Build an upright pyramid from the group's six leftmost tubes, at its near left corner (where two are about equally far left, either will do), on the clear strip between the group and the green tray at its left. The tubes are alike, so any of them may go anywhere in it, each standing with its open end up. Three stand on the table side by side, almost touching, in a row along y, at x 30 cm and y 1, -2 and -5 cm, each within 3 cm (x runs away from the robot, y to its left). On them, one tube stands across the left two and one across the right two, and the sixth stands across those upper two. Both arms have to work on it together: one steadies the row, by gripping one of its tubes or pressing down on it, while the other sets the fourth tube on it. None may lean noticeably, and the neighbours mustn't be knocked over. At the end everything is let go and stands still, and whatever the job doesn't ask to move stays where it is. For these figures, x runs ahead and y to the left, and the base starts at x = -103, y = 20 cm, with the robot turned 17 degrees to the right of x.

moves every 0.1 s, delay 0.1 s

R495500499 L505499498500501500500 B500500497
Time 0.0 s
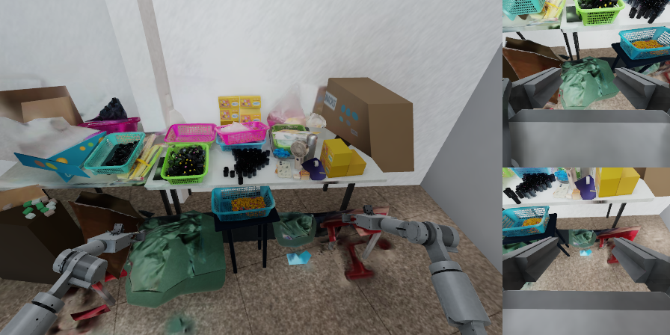C538 R606689410495567574600504503074e616643270 L385698398501565576600501497075e380644255 E500537

R490500497 L509500495499503500500
R478500494499501499500 L521498489499506500500
R466500492 L531496485499509500500
R452501489498501499493 L542495479498512501493e487497492
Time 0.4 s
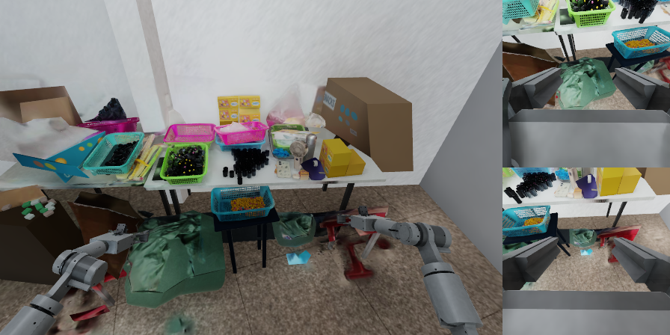C538 R599689408496567574600504502074e610643269 L392696395506565576600502491075e379644253 E500537

R443501487498502499493 L552493475497514501493
R437500486498502499490 L554493473497515500491
R436501485498502499500 L555492473498516500500
R435500485498502499494e467493498 L556492473498516501494
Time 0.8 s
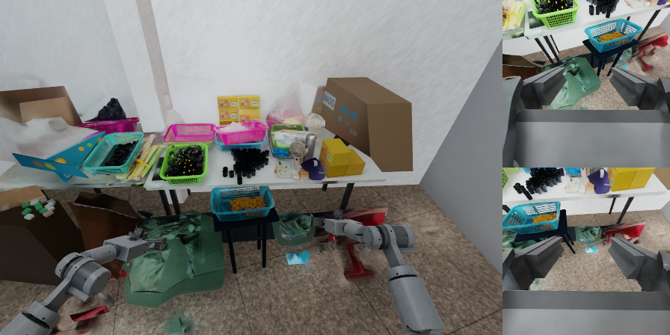C538 R575689403499569573600503498065e591641266 L415692385522567571595502469066e376643251 E500537

R435500485498502499500e473492503 L555492473497516501495
R437499487499501498493 L555492474497516501493
R437499486498502498495 L556491474498516500500
R439499487498502499493e472487511 L555491474498515500493
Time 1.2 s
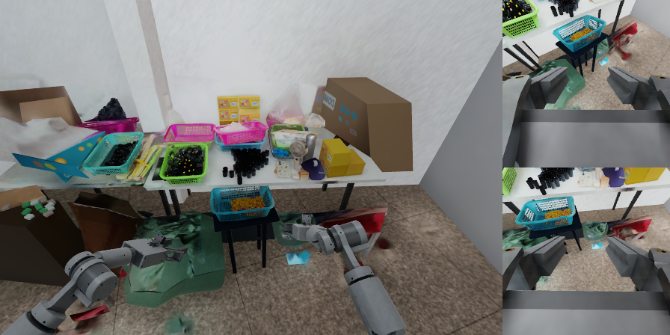C538 R546690397502571570600502494058e576637266 L440688373537570561585502447058e376643253 E500537

R442499488499501499500e481488516 L553492476498514501500
R452499490499501498495 L545493480498513501495
R459498492 L539493482498512500500e504498519
R468498494499501498500e494491522 L531495486499509500500
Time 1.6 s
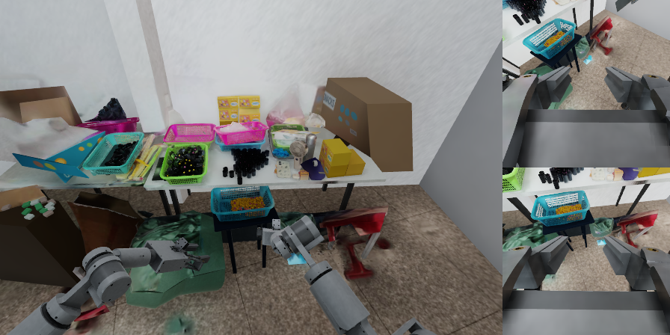C538 R522690391504573569600502492051e565631271 L462684364548572550571501430052e379643259 E500537

R476498495e496492522 L524496489499507501500
R485497498 L516498492499504501500
R492498499 L509499496499502500500
R498499500 L504501498
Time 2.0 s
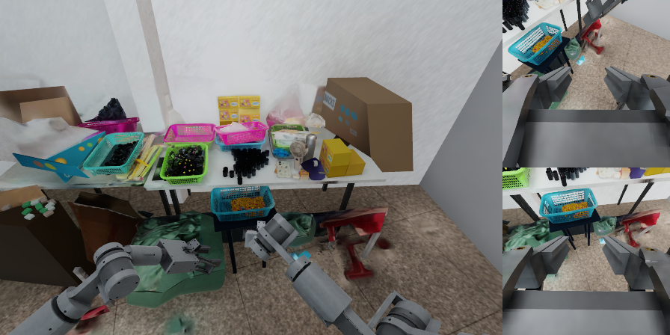C538 R511690389505573568600501492050e563628278 L472682360552573545565500424051e381643264 E500537

Re505500508
R503500500e506501508 L499502500e495499502
R503500501 Le495499502
R503499500 L499501500
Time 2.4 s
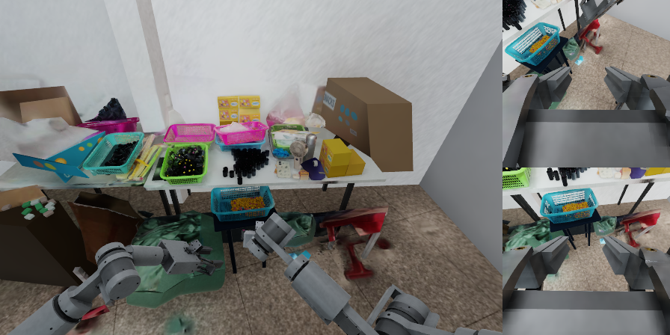C538 R510690388505573568600501492050e563628279 L473682359553573544564500423051e381642265 E500537

R503499500 L500501500
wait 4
B504498502
B509495505
B513493506
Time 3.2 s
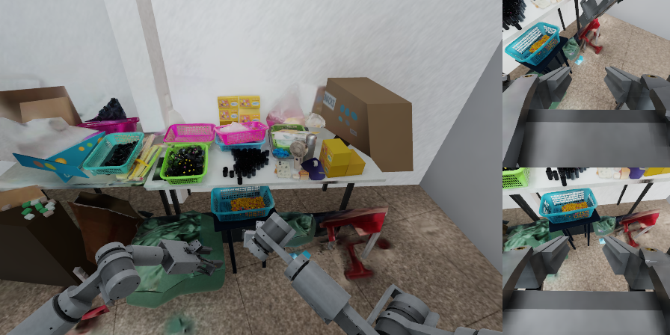C538 R511690389506573568600500492050e563628280 L473682359553573544564500423051e381642265 E500537

B517492507
B518491508
B518491508
B518491508
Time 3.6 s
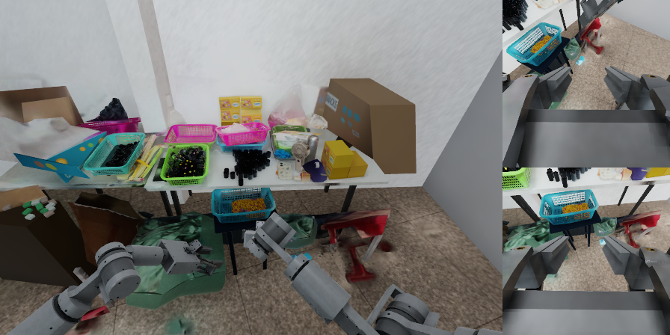C537 R515689394505573568600500492050e568627286 L477681365552573544565500424051e386641270 E500537

B518491508
B518491508
B518490508
B518490508
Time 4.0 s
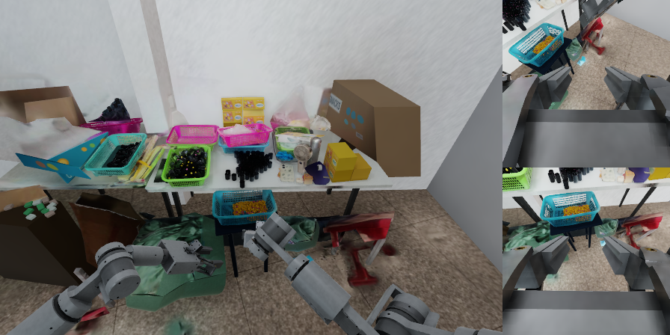C538 R509691393505573568600500492050e563629285 L471683364552573544565500424051e380643269 E500537

B518490508
B518491508
B518491508
B518491508
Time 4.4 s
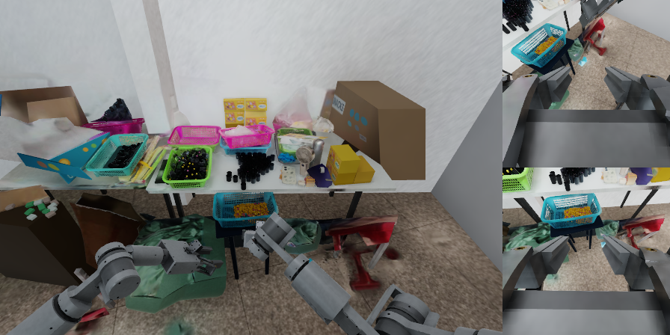C538 R509691393505573568600500492050e562629285 L471684363552573544565500424051e380644269 E500537

B518491508
B518490508
B518490508
B518490508
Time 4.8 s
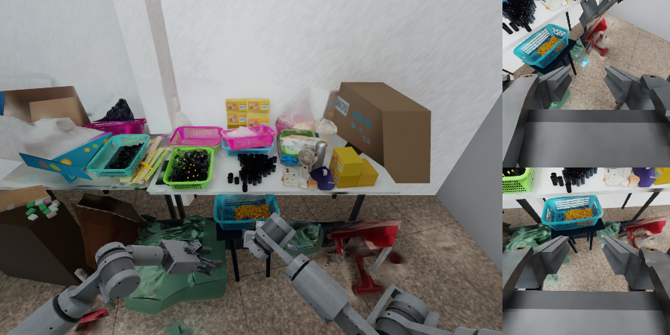C538 R509691394506573568600500491050e561629285 L470683365553573544564500423051e378643272 E500537

B518491508
B518491508
B518491509
B518491508
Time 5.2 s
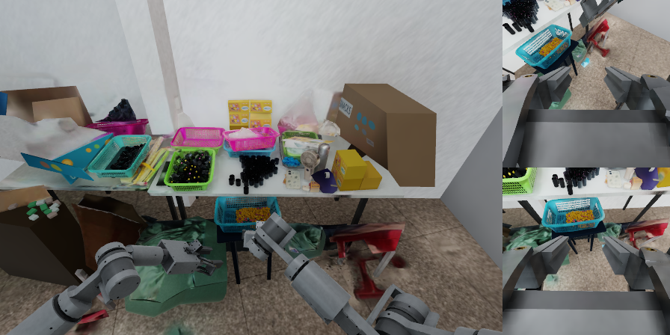C538 R508690394506573568600500491050e560628285 L469682365553573544564500423051e377642271 E500537

B518491508
B518491508
B517490508
B517490508
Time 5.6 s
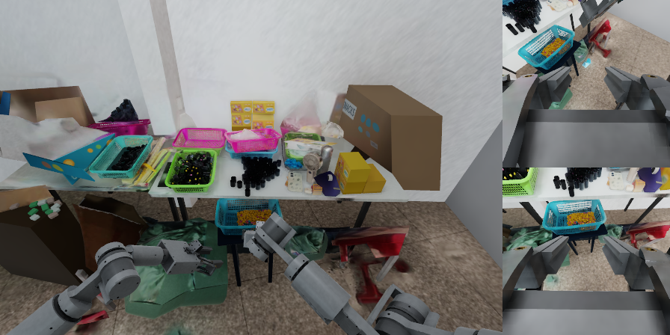C537 R510689395505573568600500492050e563627287 L472681365552573544564500424051e381641271 E500537

B517490509
B518491509
B518491508
B518491508
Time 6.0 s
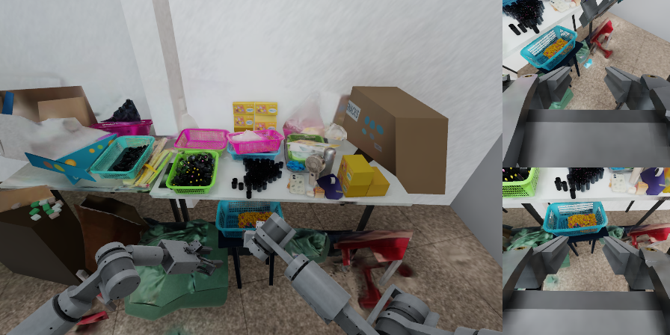C538 R511694389504573568600500494050e566632281 L473687358552573545566500424051e383647263 E500537

B518491508
B518490508
B518490508
B518490508
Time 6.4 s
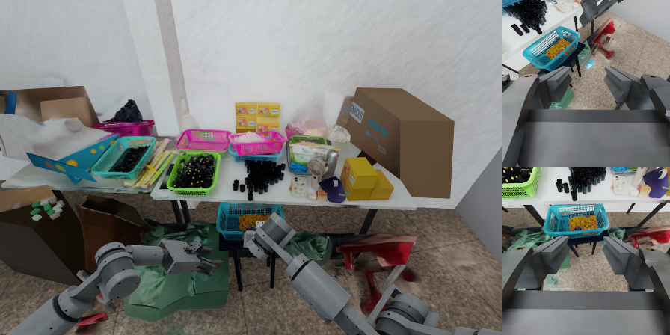C538 R509695391505573568600500492050e562633283 L470688361552573544565500424051e379648266 E500537

B518491508
B518491508
B518491509
B518491509
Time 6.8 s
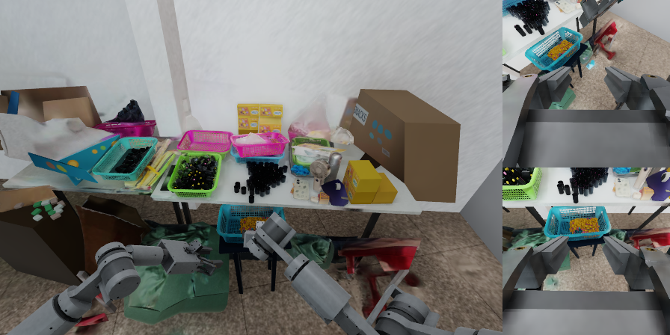C538 R507691392505573568600500493050e561629284 L469683362552573544565500424051e378643267 E500537

B518490508
B518490508
B518490508
B518490508
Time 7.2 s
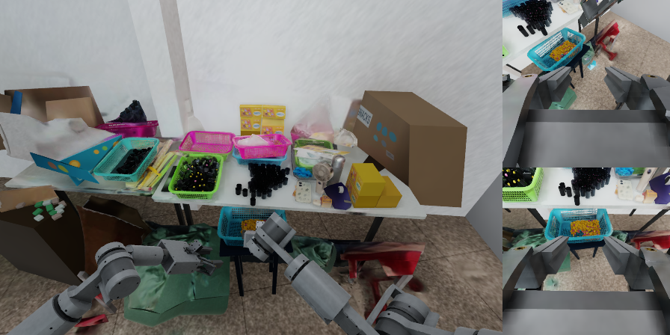C537 R508690397505573568600500492050e561628288 L470683367552573544564500423051e378643273 E500537

B517491508
B517491508
B517491509
B518491509
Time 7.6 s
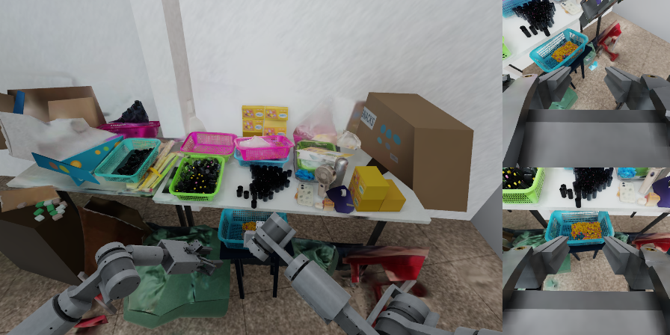C537 R508691393505573568600500492050e561629284 L470683363552573544565500424051e379643268 E500537

B518490508
B518490508
B518490508
B518490508
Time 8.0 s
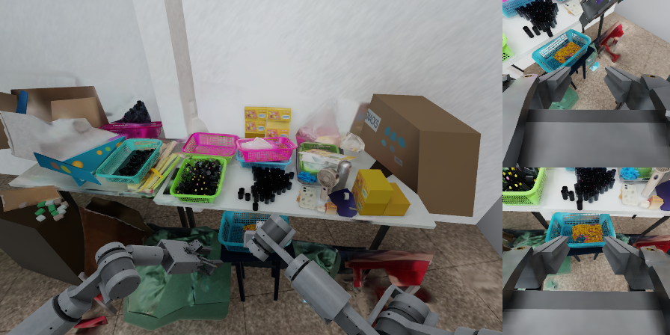C538 R508688394505573568600500492050e561626285 L470680364552573544564500424051e378640270 E500537

B518491508
B518491508
B518491508
B517491508
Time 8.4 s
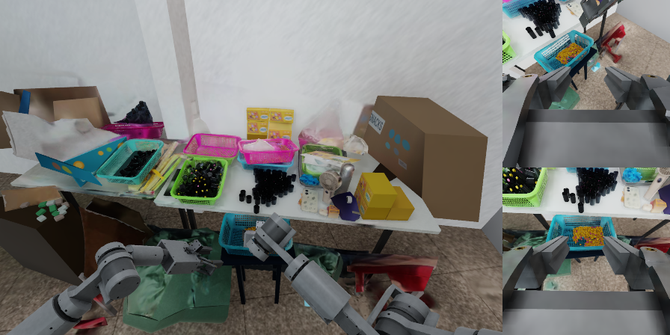C537 R508689395506573568600500491050e560627286 L470682366553573544564500423051e377642272 E500537

B517490508
B517490508
B518490509
B518490508
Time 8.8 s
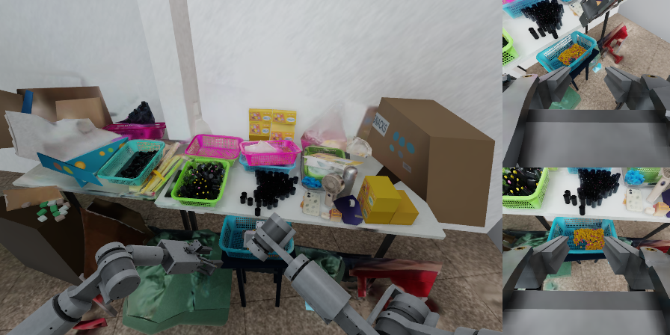C538 R508690399505573568600500492050e561628290 L470682369552573544564500424051e378642274 E500537

B518491508
B518491509
B518491508
B518490508
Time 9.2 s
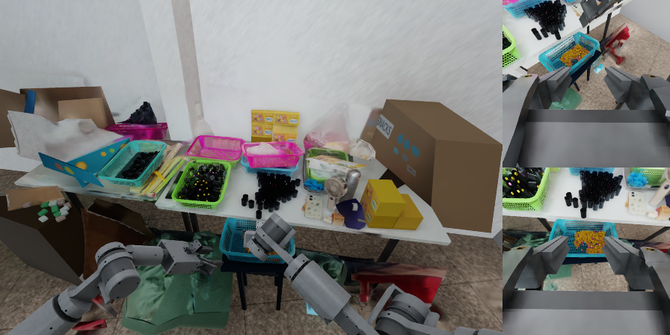C538 R509691396505573568600500492050e562629288 L471683366552573544565500424051e379643272 E500537

B518490508
B517490508
B517490508
B517491508
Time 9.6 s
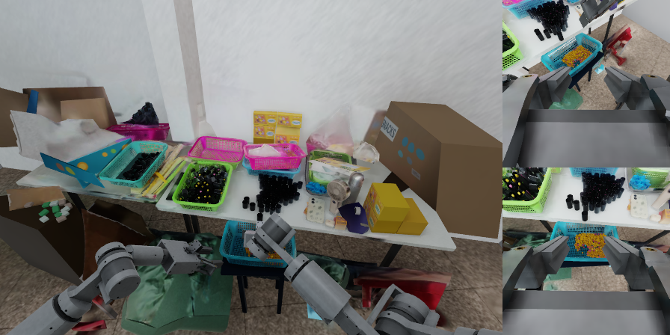C537 R509687396504573568600500494050e564625289 L471679366552573545566500425051e381639270 E500537

B518491509
B518491509
B518491508
B518490508
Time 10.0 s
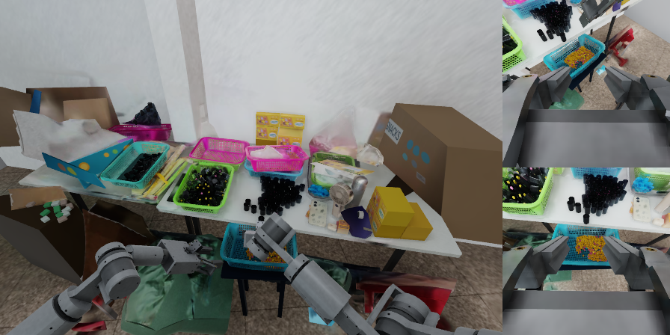C537 R507689395505573568600500493050e561627287 L470682364552573545565500424051e379642269 E500537

B518490508
B517490508
B517490508
B517491508
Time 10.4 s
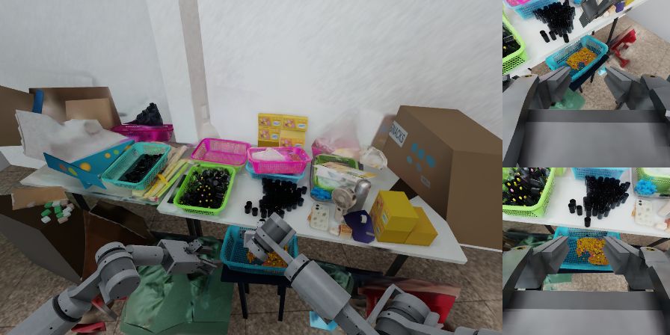C537 R508690394505573568600500492050e561628286 L470683365553573544564500423051e378643271 E500537

B518491508
B518491508
B518490509
B518490508
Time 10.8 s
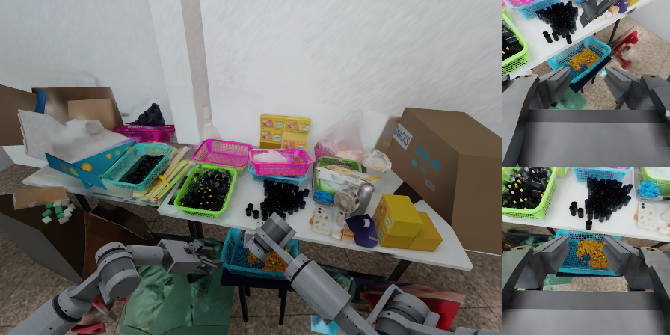C537 R510689395505573568600500492050e563627287 L472682365552573544564500423051e380642271 E500537

B517490509
B517490508
B517490508
B518491508
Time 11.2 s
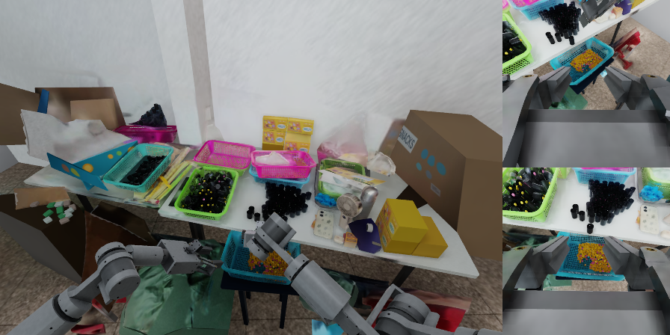C537 R506689395505573568600500492050e559627286 L468682365552573544564500424051e377642271 E500537

B518491508
B518491508
B518490509
B517490508
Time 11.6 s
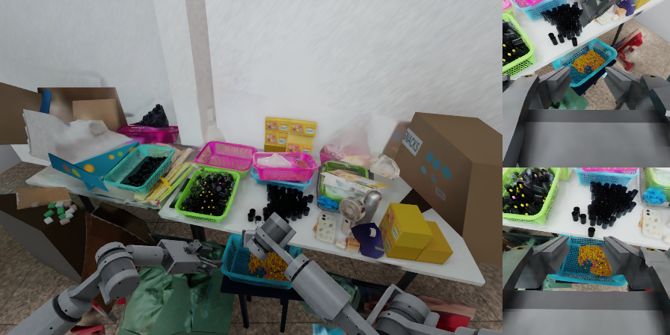C537 R509690394506573568600500491050e561628285 L471683365553573544564500423051e379643271 E500537

B517490508
B517490508
B517491508
B518491508
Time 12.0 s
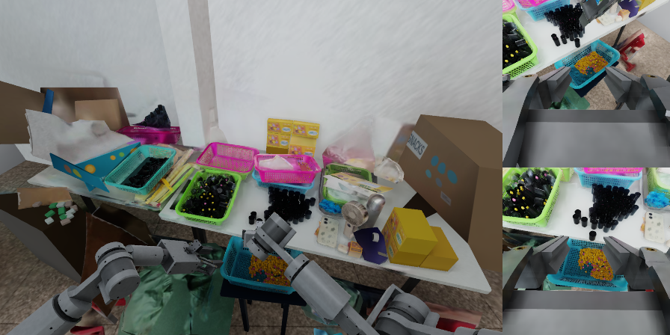C538 R507692393505573568600500492050e559630284 L469685363553573544564500423051e377645269 E500537

B518491509
B518490508
B518490508
B517490508
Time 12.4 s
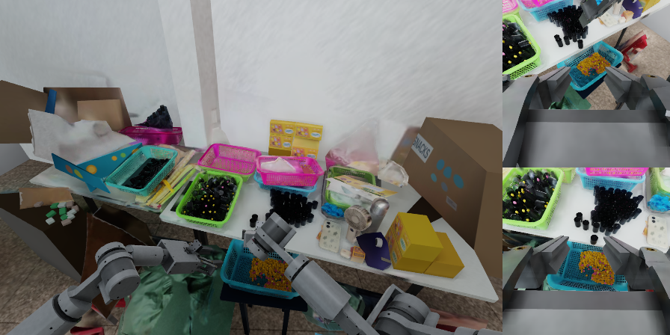C538 R508691393505573568600500493050e562629285 L471684363552573545565500424051e380644268 E500537

B517490508
B517490508
B517490509
B518491509
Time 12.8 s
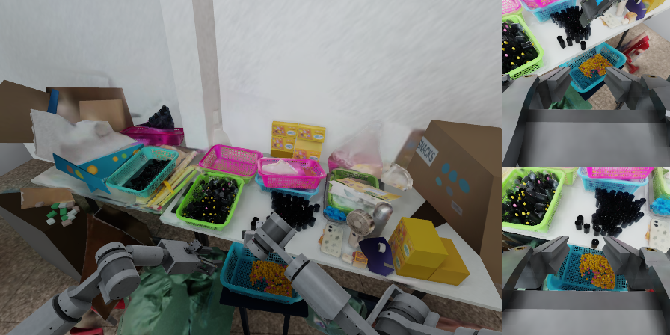C538 R507691393505573568600500492050e560629285 L469683364552573544564500423051e377643270 E500537

B518491508
B518491508
B518490508
B517490508
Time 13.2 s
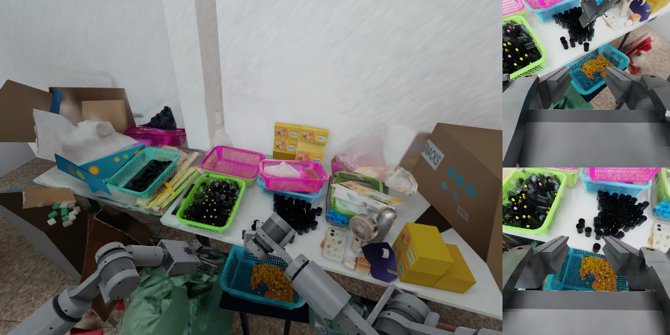C537 R512690395506573568600500491050e564628286 L474682365553573544564500423051e382642272 E500537

B517490508
B517490508
B517490508
B517491508
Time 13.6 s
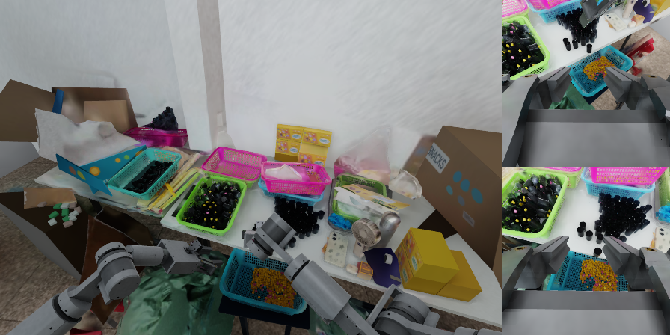C537 R512691392506573568600500491050e564629283 L474683363553573544564500423051e381643270 E500537

B518491509
B518491508
B518490508
B518490508
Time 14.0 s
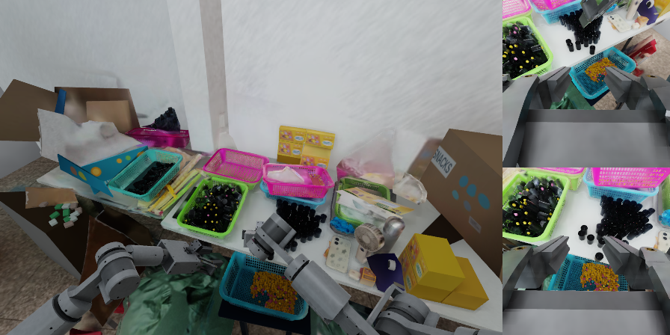C537 R509689396506573568600500492050e561627287 L470682366553573544564500423051e378642272 E500537

B517490508
B517490508
B517490509
B517490508
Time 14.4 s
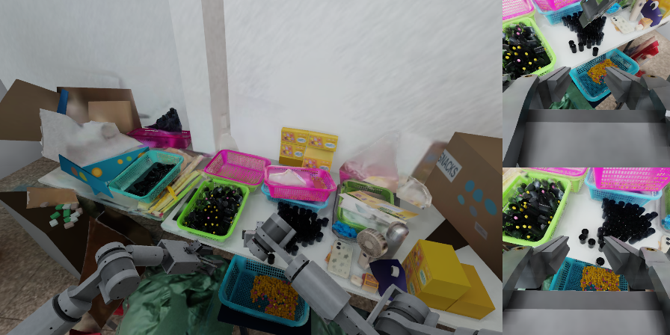C538 R509692395505573568600500492050e562630287 L471685365552573544564500424051e380645271 E500537

B517491508
B517491508
B517491508
B518490509
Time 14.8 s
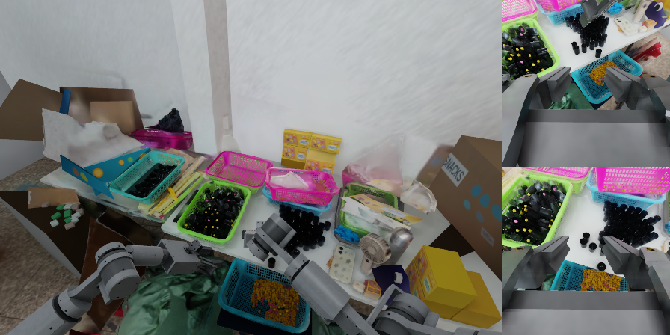C537 R508691395506573568600500491050e560629286 L470683365553573544564500423051e377643272 E500537

B518490509
B518490508
B518490508
B517490508
